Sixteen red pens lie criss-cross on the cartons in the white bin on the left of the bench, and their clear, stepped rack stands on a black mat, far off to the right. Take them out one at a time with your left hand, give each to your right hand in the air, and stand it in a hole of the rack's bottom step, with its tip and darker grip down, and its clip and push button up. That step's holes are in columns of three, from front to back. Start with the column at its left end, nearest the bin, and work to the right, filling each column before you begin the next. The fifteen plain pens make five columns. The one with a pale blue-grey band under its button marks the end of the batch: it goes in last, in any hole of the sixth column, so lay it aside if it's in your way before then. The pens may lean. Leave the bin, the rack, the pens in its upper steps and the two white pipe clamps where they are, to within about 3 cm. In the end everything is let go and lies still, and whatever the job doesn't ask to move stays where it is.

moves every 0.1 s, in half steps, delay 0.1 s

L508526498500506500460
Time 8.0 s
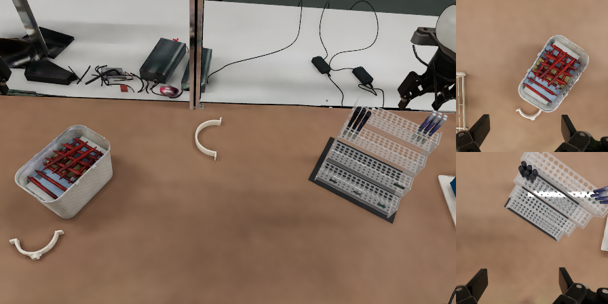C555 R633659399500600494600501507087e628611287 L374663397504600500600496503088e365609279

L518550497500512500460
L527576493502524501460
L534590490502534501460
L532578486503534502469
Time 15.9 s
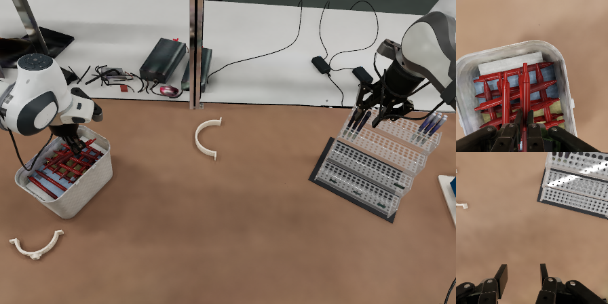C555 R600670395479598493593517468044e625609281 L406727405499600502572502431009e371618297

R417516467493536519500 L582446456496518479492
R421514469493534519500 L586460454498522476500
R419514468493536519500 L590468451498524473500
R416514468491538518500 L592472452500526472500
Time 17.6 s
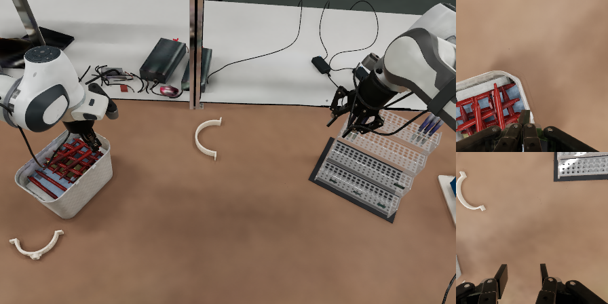C555 R586674393468594493582524449044e624608278 L421720401509600501564495423000e372616293

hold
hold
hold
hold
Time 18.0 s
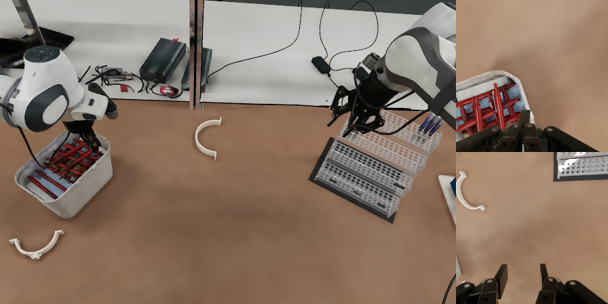C555 R586674393468594493582524449044e624608278 L421720401509600501564495423000e372616294

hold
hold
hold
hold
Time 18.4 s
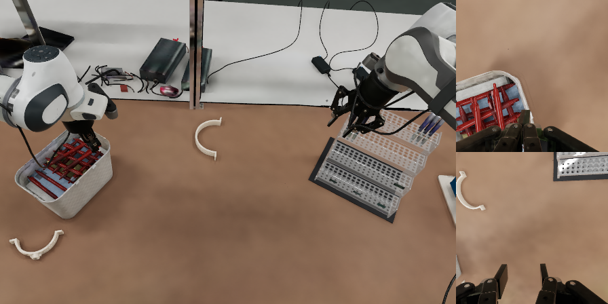C555 R586674393468594493582524449044e624608278 L421720401510600501564494423000e372616294

hold
L479498492499498502525
L457496486500496504525
L430494477499492506524
L410490467499488509511
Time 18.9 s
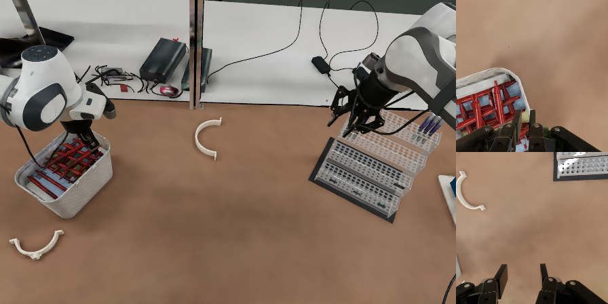C555 R586674393468594493582524449044e624608278 L418721401509600500565494424025e371616293

L418490465501490510500
L419490461501490510500
L426490460503490511500
L429492459503490511500
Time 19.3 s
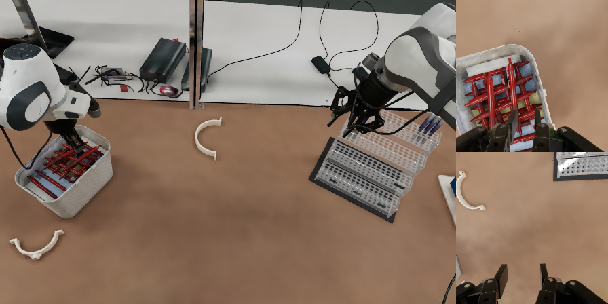C555 R586674393468594493582524449044e624608279 L407720398506600499569495428025e369614289

L436492464503492511500
L450494470502494508500
L457496474502494508500
L461496476502496508500
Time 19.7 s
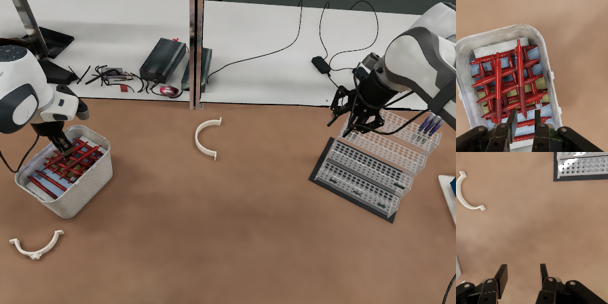C555 R586674393468594493582524449044e624608279 L401719396504600499571496430025e369612286

L461498479502496508500
L461496479502496508500
L461496479502496508500
L461494479502498508500
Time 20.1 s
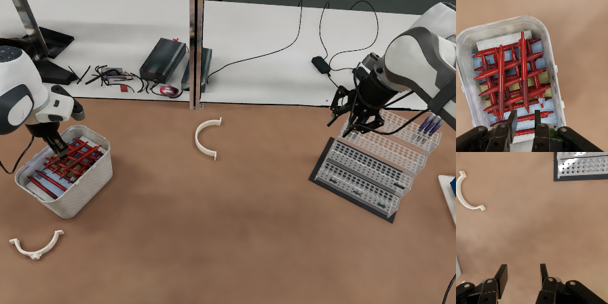C555 R586674393468594493582524449044e624608279 L398719395504600498572496431025e368612285

L461494479504498509500
L465494481505498508500
L471496482505498508500
L476496486505500508500
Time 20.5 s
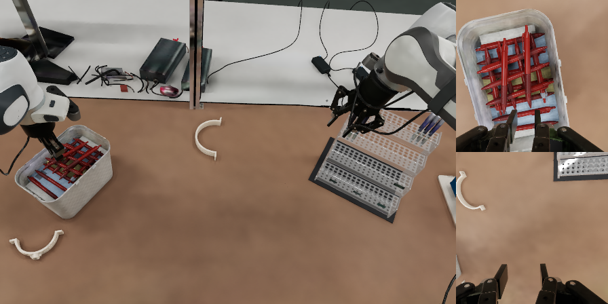C555 R586674393468594493582524449044e624608279 L396719394503600498573496432025e368611284

L479498488503500507500
L481498489503500507500
L481498489503500507500
L483498490503500507500
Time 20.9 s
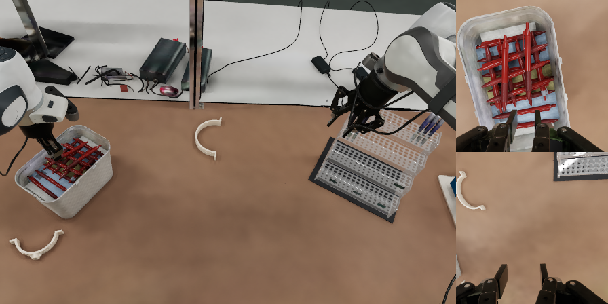C555 R586674393468594493582524449044e624608279 L395719393503600498574497432025e368611283

L485498493503502507500
L492498498504502505500
hold
L503502507
